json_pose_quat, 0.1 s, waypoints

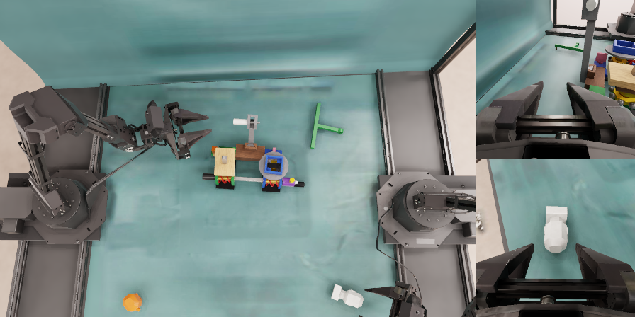R -242 -310 51, 26 74 -62, 94 -33 -1, 58. L 217 99 88, 27 -96 -9, -96 -27 1, 33. Camera -159 -6 1039, 28 2 -96, 1 -100 -1
{"right": {"position": [-0.242, -0.310, 0.051], "rotation": [0.255, -0.735, -0.519, -0.354], "gripper": 0.058}, "left": {"position": [0.217, 0.099, 0.088], "rotation": [0.410, 0.590, -0.444, 0.536], "gripper": 0.033}}

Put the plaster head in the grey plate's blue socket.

{"right": {"position": [-0.235, -0.295, 0.034], "rotation": [0.251, -0.742, -0.512, -0.353], "gripper": 0.057}, "left": {"position": [0.217, 0.100, 0.088], "rotation": [0.408, 0.589, -0.446, 0.536]}}
